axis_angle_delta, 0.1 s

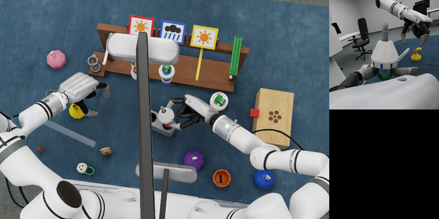R 285 18 171, -39 91 -15, 90 35 -24, 25, tips -1 94 124, -16 117 151, -14 79 81, -30 80 71, -46 83 61. L 319 234 138, -27 -60 -75, 93 -37 -3, 54, tips 2 82 133, 19 131 150, 18 80 81, 34 81 71, 54 79 71. Camera -4 -1 1354, 26 3 -97, 11 -99 0

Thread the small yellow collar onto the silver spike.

right position: 0.0 0.0 0.0; gripper: 0.0; thumb: 0.0 0.0 0.0; index: 0.0 0.0 0.0
left position: 0.2 3.3 -1.5; rotation: 0.93 -0.33 0.18 4.7; gripper: 5.2; thumb: 0.0 0.1 -0.1; index: 0.0 -0.1 0.0
